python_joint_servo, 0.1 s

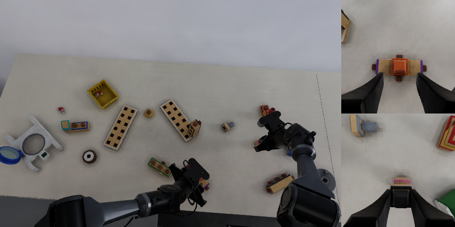R joints -17 105 -63 17 44 -59, 353 -388 75, 21 12 -97, 47 -88 -1, 30. L joints -70 111 -68 32 26 -50, 193 -117 82, 36 -37 -85, -73 -68 -1, 49. Camera 71 -36 966, 39 2 -92, 6 -100 0
right.servo_j([-0.301, 1.837, -1.094, 0.295, 0.764, -1.036])
right.gripper.move(0.030)
left.servo_j([-1.218, 1.941, -1.192, 0.566, 0.451, -0.876])
left.gripper.move(0.049)

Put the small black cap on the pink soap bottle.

right.servo_j([-0.295, 1.845, -1.085, 0.294, 0.731, -1.017])
right.gripper.move(0.000)
left.gripper.move(0.050)
